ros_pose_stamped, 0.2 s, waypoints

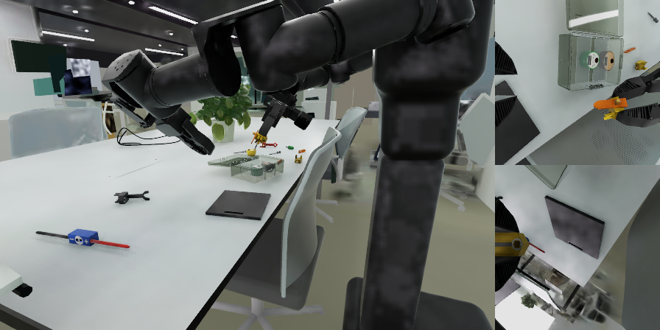R 373 55 154, 5 88 -47, -53 42 74, 24. L 476 203 132, -42 -60 -68, -89 42 18, 22. Camera 89 833 297, 38 -89 -28, -92 -39 -1
right_pose: {position: {x: 0.3726, y: 0.0547, z: 0.1544}, orientation: {x: -0.226, y: 0.826, z: 0.490, w: 0.163}}
right_gripper: {position: 0.0239}
left_pose: {position: {x: 0.4762, y: 0.2026, z: 0.1318}, orientation: {x: 0.519, y: -0.756, z: 0.139, w: 0.374}}
left_gripper: {position: 0.0217}

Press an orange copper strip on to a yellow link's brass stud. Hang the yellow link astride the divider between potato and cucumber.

right_pose: {position: {x: 0.3764, y: 0.0468, z: 0.1556}, orientation: {x: -0.150, y: 0.829, z: 0.519, w: 0.143}}
right_gripper: {position: 0.0118}
left_pose: {position: {x: 0.4760, y: 0.2019, z: 0.1321}, orientation: {x: 0.517, y: -0.758, z: 0.137, w: 0.373}}
left_gripper: {position: 0.0223}
